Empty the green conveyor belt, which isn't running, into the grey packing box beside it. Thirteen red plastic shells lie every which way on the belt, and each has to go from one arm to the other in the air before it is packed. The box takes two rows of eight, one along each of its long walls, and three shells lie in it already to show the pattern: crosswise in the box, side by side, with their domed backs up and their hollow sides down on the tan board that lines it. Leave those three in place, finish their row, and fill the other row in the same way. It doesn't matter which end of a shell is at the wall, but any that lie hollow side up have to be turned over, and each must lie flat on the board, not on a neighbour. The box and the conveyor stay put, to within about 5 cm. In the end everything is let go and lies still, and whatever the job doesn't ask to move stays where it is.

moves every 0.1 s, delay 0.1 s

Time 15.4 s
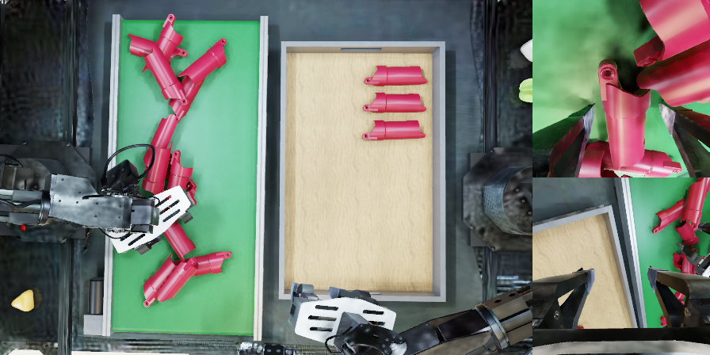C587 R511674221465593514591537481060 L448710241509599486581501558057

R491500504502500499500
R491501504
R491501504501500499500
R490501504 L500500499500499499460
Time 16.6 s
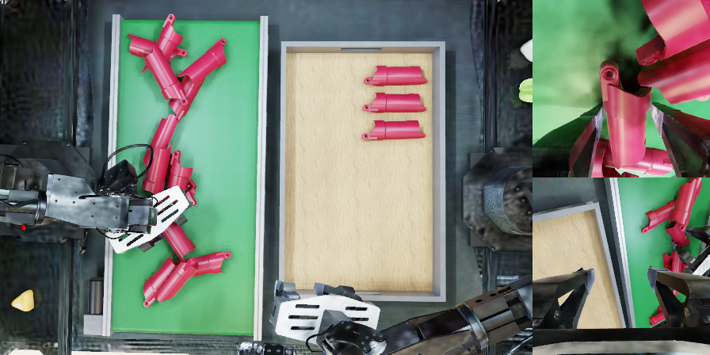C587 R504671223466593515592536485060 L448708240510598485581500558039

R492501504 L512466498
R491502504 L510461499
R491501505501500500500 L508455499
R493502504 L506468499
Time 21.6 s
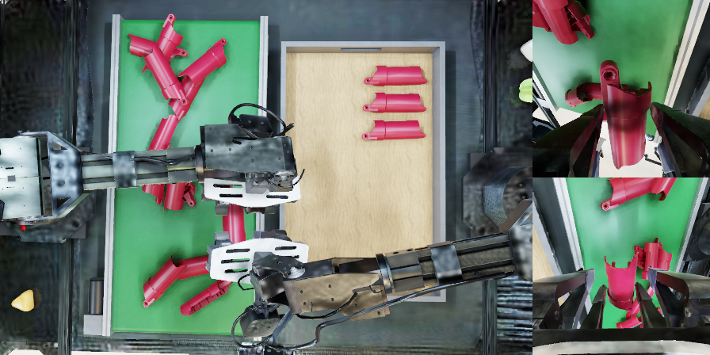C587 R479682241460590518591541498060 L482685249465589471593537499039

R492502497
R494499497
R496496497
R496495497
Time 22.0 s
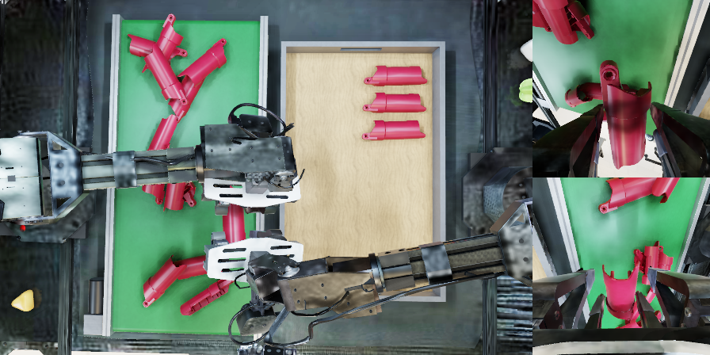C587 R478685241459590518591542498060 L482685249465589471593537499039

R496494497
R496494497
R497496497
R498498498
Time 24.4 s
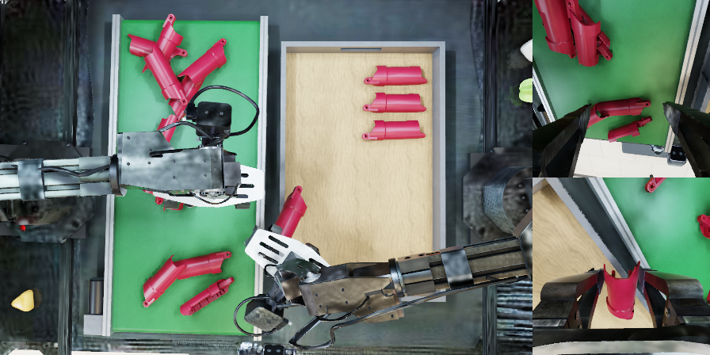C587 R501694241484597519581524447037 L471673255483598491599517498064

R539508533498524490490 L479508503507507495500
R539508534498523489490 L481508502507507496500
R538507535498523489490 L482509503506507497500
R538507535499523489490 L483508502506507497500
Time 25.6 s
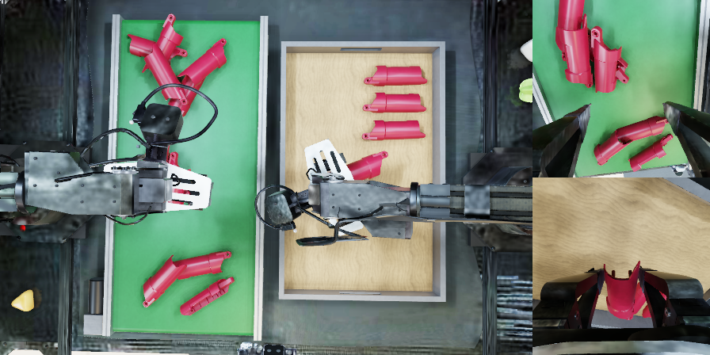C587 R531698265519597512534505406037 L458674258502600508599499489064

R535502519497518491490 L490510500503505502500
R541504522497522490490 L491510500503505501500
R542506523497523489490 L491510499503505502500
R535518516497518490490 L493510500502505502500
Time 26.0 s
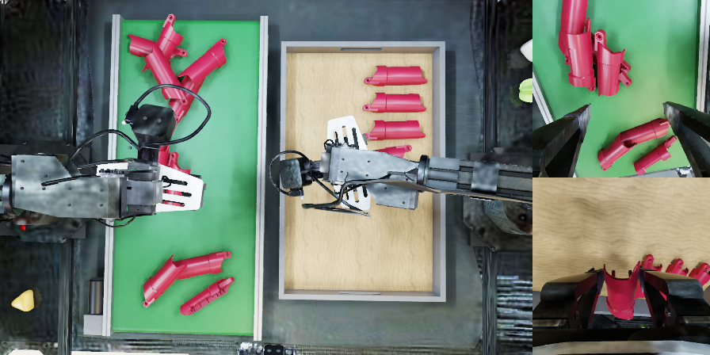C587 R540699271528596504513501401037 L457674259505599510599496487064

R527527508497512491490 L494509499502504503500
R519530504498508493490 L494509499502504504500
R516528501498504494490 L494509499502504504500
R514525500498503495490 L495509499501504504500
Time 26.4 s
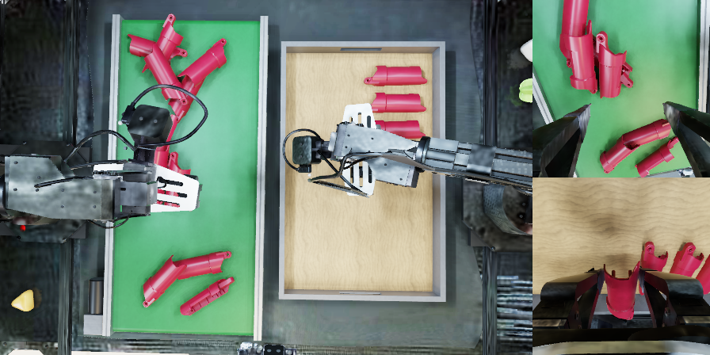C587 R546705274534594499500499400037 L456675259507599511599495485064

R512521500499502495490 L495509498501504504500
R512518500499502496490 L495509499501503504500
R512515500499501496490 L495509499501503504500
R512512499499501496490 L496509499501503504500
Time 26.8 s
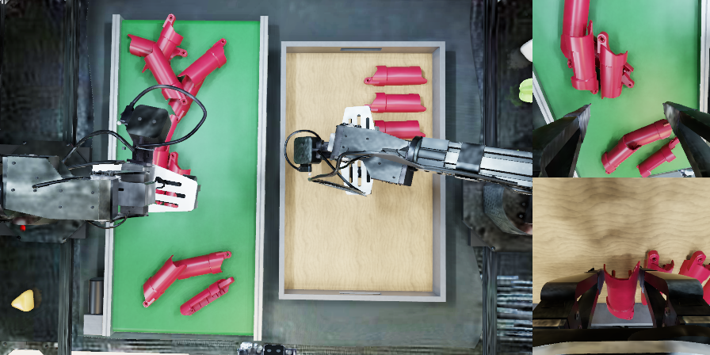C587 R547711274534594498499498400037 L455675259507599511599495484064

R512510500499501496490 L497507498501503503500
R513511499499501496490 L498505499
R513512499499501496490 L498504500
R514512498499501495490 L499502500
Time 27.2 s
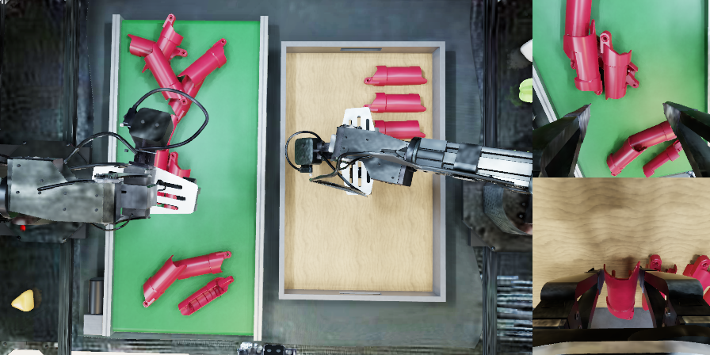C587 R548713274534594498499498400037 L454677259505599512598498482064

R513509499499501495490
R512507499499501495490
R511505500499501496490
R511504499499501496490
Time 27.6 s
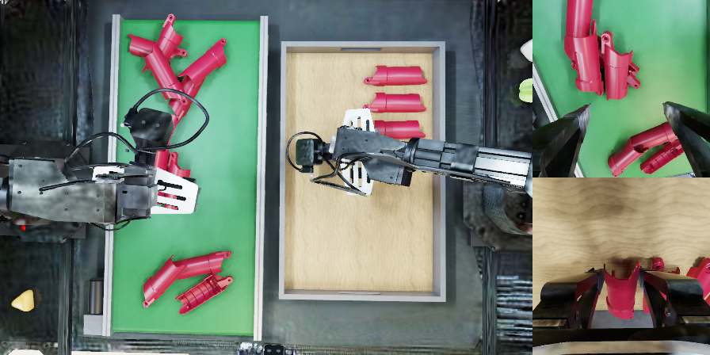C587 R548715274534594498499498400037 L454677259504599512598498482064

R511504499499501496490
R511504499499501496490
R509503500499501496490
R506502500
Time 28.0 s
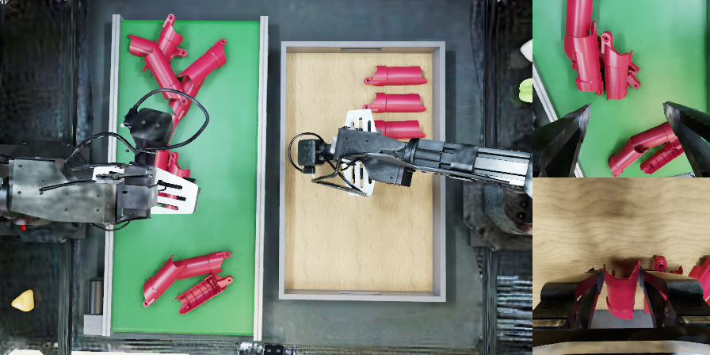C587 R550716274536593498499498400037 L454677259504599512598498482064

R504501501
hold
hold
hold
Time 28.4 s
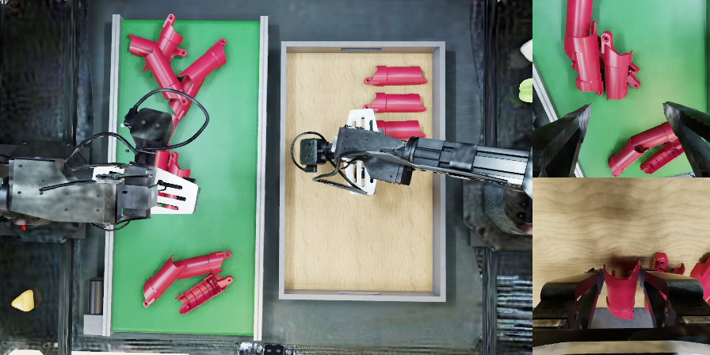C587 R551716274538593497498497400037 L454677259504599512598498482064

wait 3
R499500500500500500514 L501507487500505500491
R500499499500500500507 L503513473500510501491
R499499500500500501505 L503514471500511501495
L501514468499511500500
R499498500 L500513466499511500500
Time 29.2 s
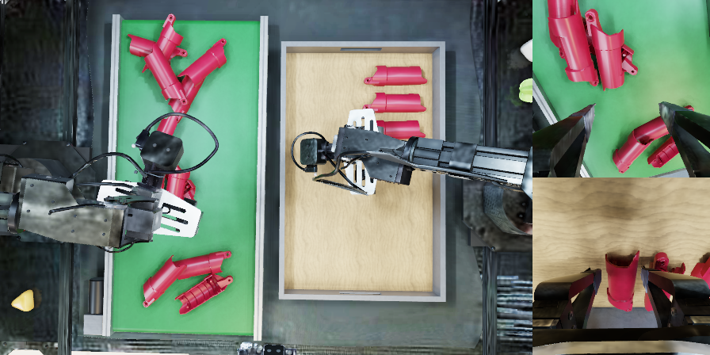C587 R551716274538592497498497400044 L455681250505599512596499471056

R498497500 L499514462499513499500
R498497500 L499510471499509500500
R496493500500500502500 L496510473499509500500
R493489501501500503500 L494512471499510500500
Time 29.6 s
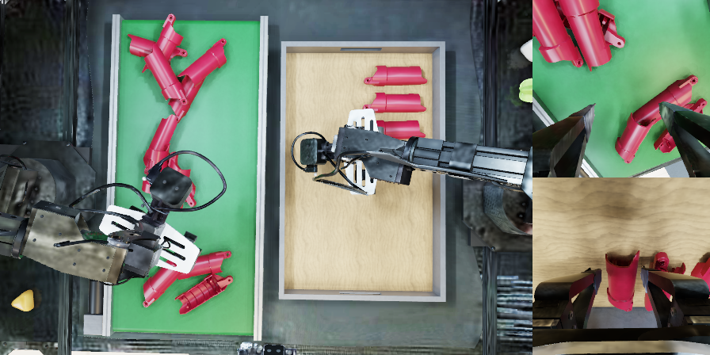C587 R551716274538592497498497400044 L454685239507599510590498457056

R490485502501500504500 L492514463499513500500
R489483502501499504500 L490515460499514499500
R490482502501499504500 L488517462499513500500
R492483501501499503500 L488517464498513500500
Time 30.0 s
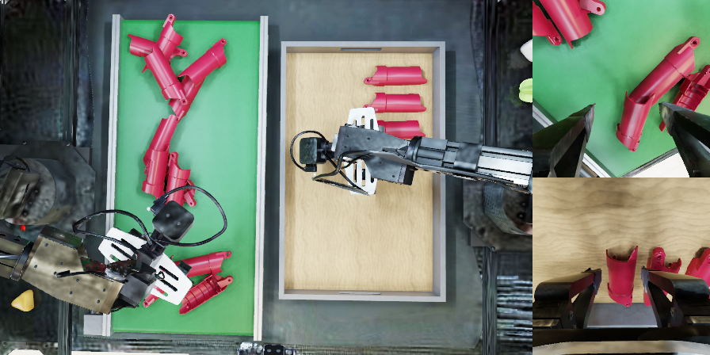C587 R550713274537593497498498400044 L451689227509599508582497443056

R492478500501498504500 L488522469499512500500
R492474499501498503500 L489528472499510500500
R492477500501497503500 L491524481499507500500
R488475497501494504515 L498524491499503499500
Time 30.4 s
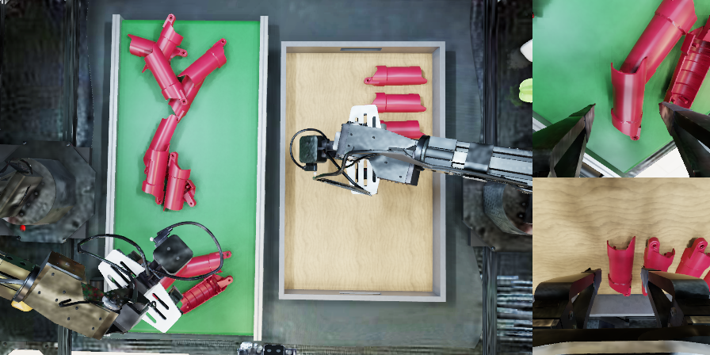C587 R550707274537593497498498400044 L446697215510599506573497432056

R483472496501491505515 L502526499
R478475494501489504510 L503525503
R475479493501487504500 L503520503
R474483491502486504500 L502514504
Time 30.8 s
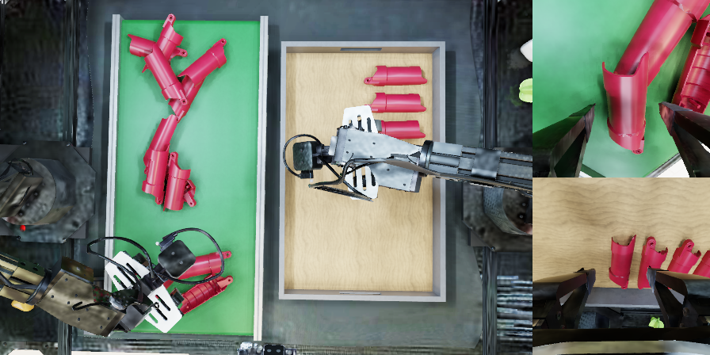C587 R546700273534594501507498400058 L446705214510599505571496430056

R473486491502486504500 L502511504
R472488490502486504500 L502504502
R471490489502485505500 L502499501499499499500
R470490487502484505500 L502497501
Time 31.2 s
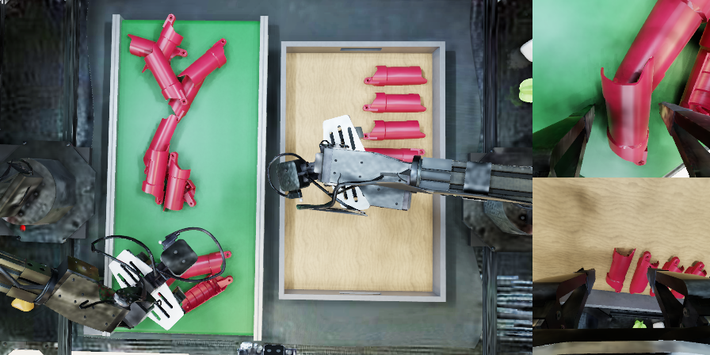C587 R538697271531595508523501403058 L446709214511599505571496429056

R470490486502484505500 L502497502
R470489484502484505500 L502498502499498500460
R469489483502484505500 L501498502499499500460
R469488481502484505500 L502498502500499499460
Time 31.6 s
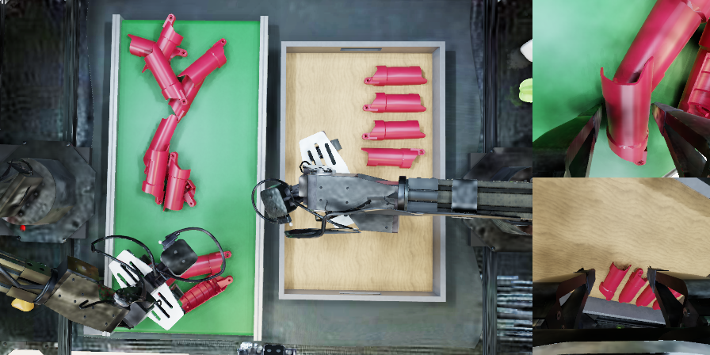C587 R529694267525596515540504408058 L446709214511599505571496430039

R469487479502483506500 L501498502500499499465
R469487477503482506500 L501499501500499500465
R469487475503482506500 L501500500500499500465
R469486473503483506500 L504486499499499499490
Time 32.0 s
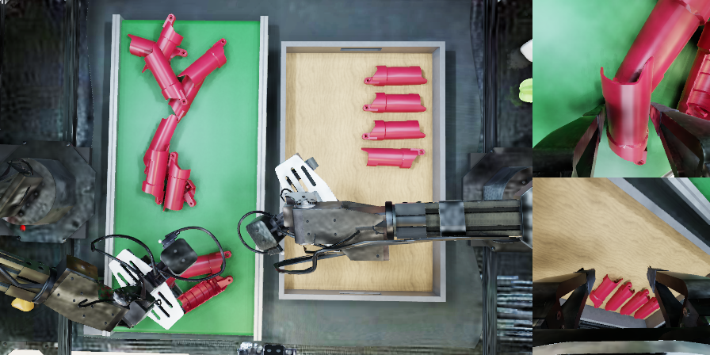C587 R519692261517596521557508418058 L446708214511599505571495430036

R470485472502483506500 L507472496498499498490
R479488480501488505500 L509472496498499497490
R481488481501489504500 L513474508499497499490
R481488481502489504500 L515475520500494502490
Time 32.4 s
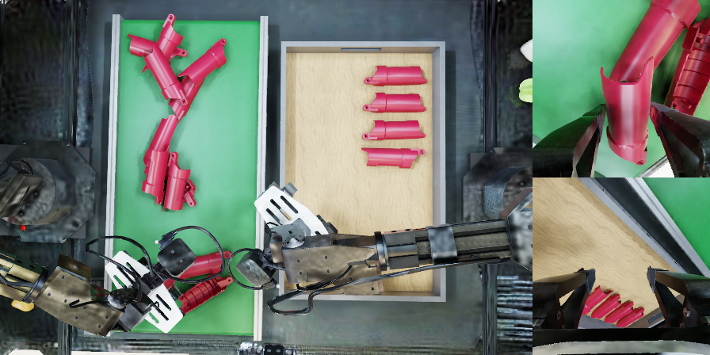C587 R511689253510596525570512429058 L448702214512599504572494431036

R479487477502487505500 L518473529501492503490
R480487473502486505500 L518480533501491504490
R481486473502487505500 L517487535501491506490
R481486473501487506500 L517492538500490506490
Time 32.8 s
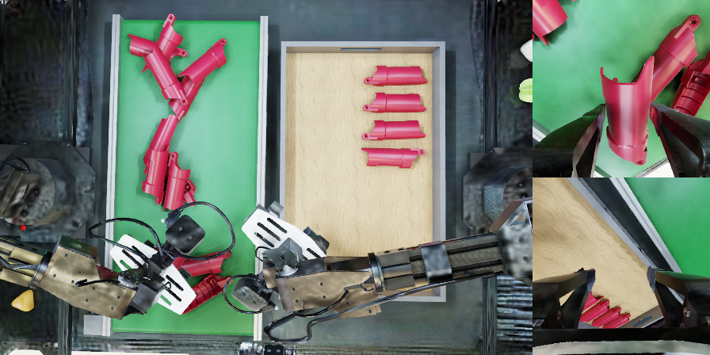C587 R505687247503596529578515440058 L453695225506600506579499438036

R485488480501490505500 L512496527500493505490
R484487478501489505500 L514494525500492505490
R483485473502488505500 L518492527499490506490
R483484470502487506500 L519491529498489507490
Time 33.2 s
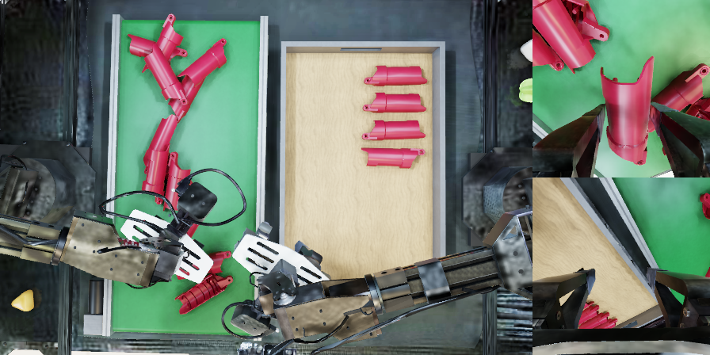C587 R500684241497595530585519450058 L457694236499600507585505447036

R482483466502484506500 L524490530497486508490
R479480464502482507500 L529489526496485509490
R483482473501487506500 L523491517497489507490
R480484487502487506500 L525492514497489508490
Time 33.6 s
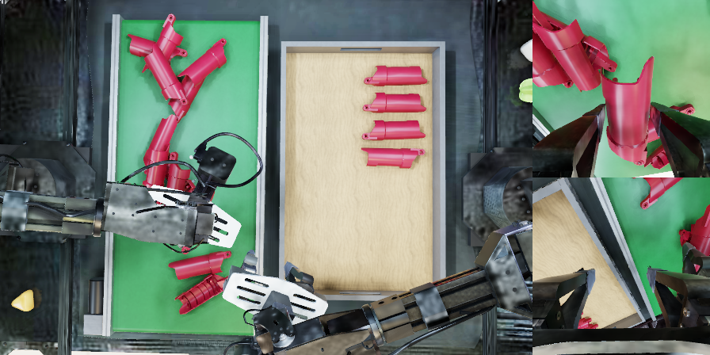C587 R494681231487594532591524466058 L464691247487599503592513462036

R474485499503485505500 L529492511496487510490
R473487516502488505500 L531493510495486510490
R477490530501494504500 L528495510496487509490
R481492536501497504500 L524495506496490507490
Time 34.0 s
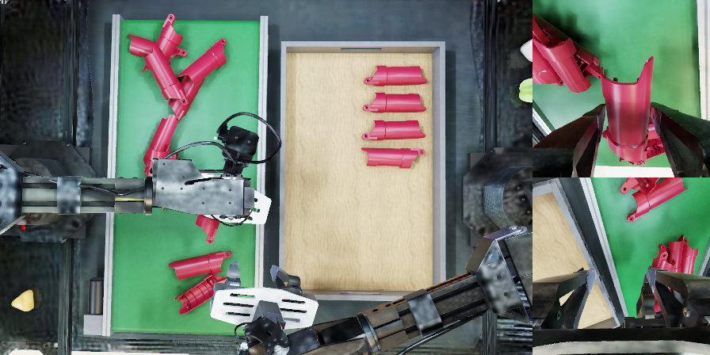C587 R487679231480593532595526482058 L473690251475597496594523475036

R485493529500498504500 L519495503497493505490
R490495521500499503500 L514496502498495504490
R495497517 L512496502499496502490
R497498515 L510497502499496502490
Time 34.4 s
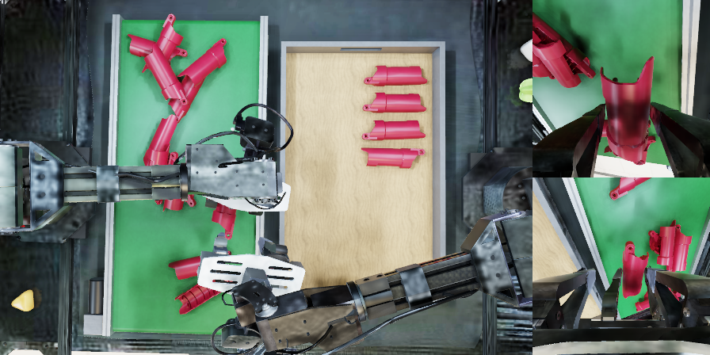C587 R483679241478592532595528484058 L479691253469594490594529482036

R497497515 L509496502499497501490
R498495513 L508496502499497500490
R498493509500499503500 L507496502
R499491508500498503500 L507495501499498500490
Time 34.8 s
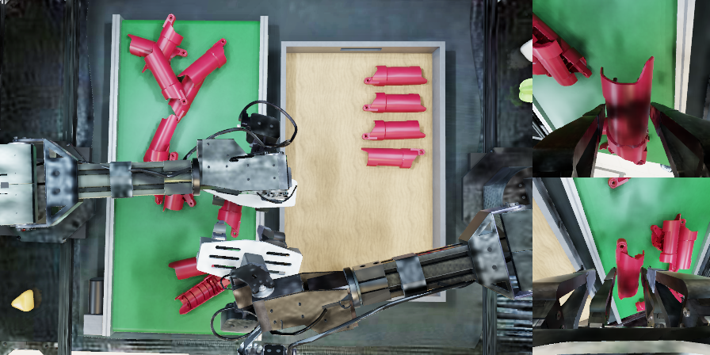C587 R482682246479592533595527484058 L481691254467594488594531484036

R498489507499499504500 L506496501499498501490
R498489509499499504500 L506496501500497501490
R498489507500499503500 L506496501
R499489505 L504496500
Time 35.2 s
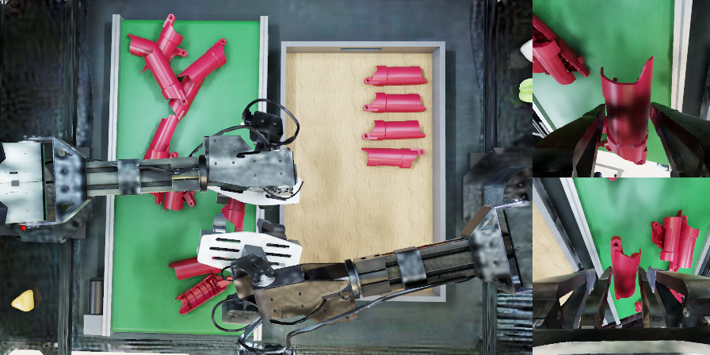C587 R482683249479592533595527485058 L482691254465593487593533486036

R499487502500500503500 L503496500
R499488500499500503500 L503496500
R499488500499500503500 L503495500
R499488501499500503500 L503495500
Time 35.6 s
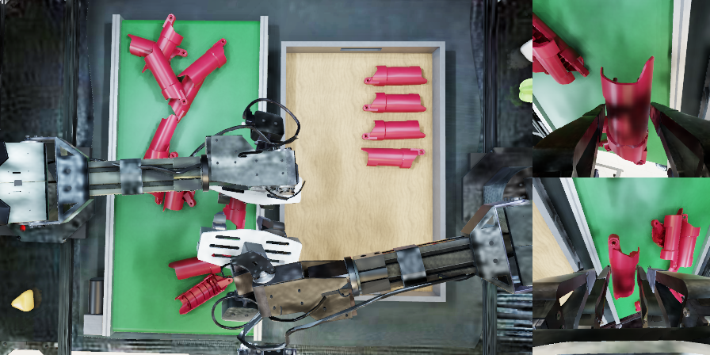C587 R482683249479592533595527485058 L482691255465593487593533487036

R499489501 L502496500
R499493500 L501498500
R499496500
R499498500
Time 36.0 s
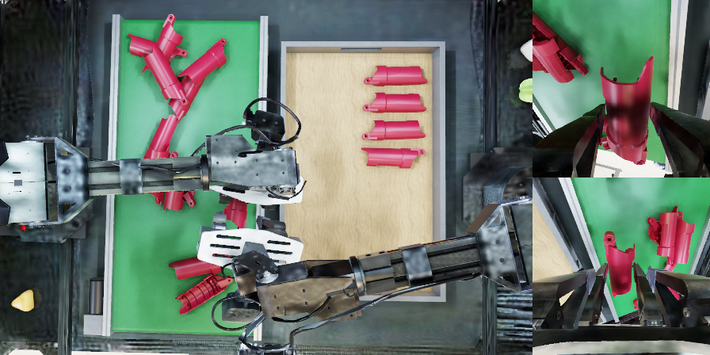C587 R482680250477592532594529485058 L483690254466593487594533487036

hold
hold
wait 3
R493511501500498496500
R487522503500497492500
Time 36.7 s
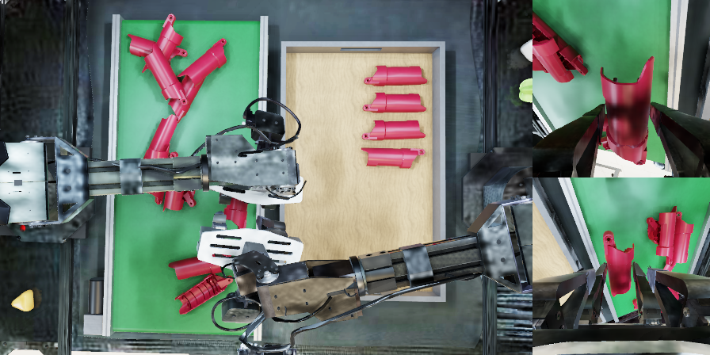C587 R482680249476592532594529485058 L483690254466593487594533487036

R489534504500499491500
R496539503500501492500
R498532502500501495500
R497525500
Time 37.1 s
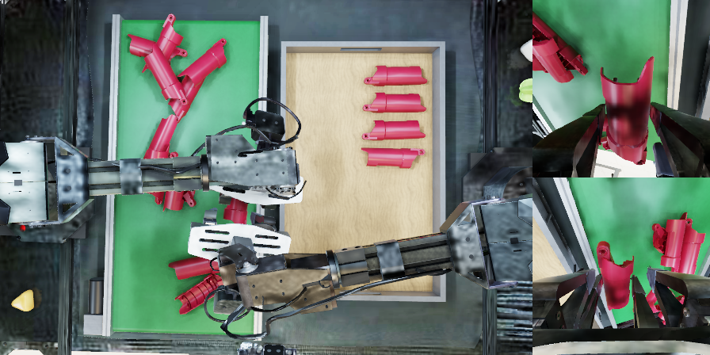C587 R479687251483593531597522487058 L483690254466593487594533487036

R499515499500500499500
R500506501
R502505501
R502505501
